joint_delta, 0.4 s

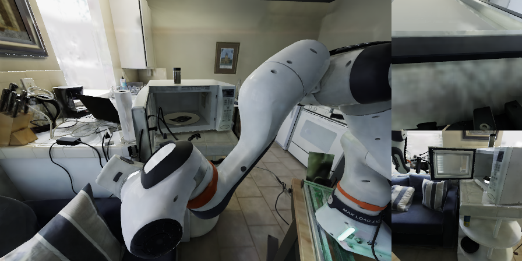R joints 23 39 26 -90 -101 101 33, 704 346 694, 84 -49 -23, -20 12 -97, 2. Camera 323 587 982, 45 -79 -41, -86 -50 2

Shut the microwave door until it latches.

R459381517337550501549499
